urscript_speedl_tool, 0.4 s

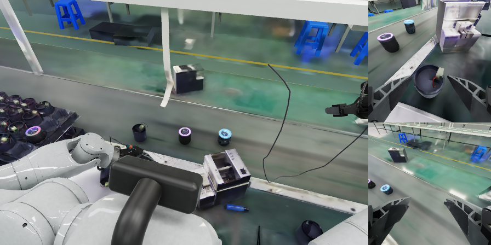R 537 489 593, -17 64 75, 97 0 23, 78. L -123 717 505, 75 64 17, 22 0 -98, 79. Camera 774, 0 68 73, 100 0 0

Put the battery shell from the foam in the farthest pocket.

speedl(in_tool([0.000, 0.000, 0.000, 0.00, 0.00, 0.00]), a=5) # right
rq_move(0) # right
speedl(in_tool([-0.004, -0.001, 0.010, 0.00, 0.00, 0.00]), a=5) # left
rq_move(0) # left
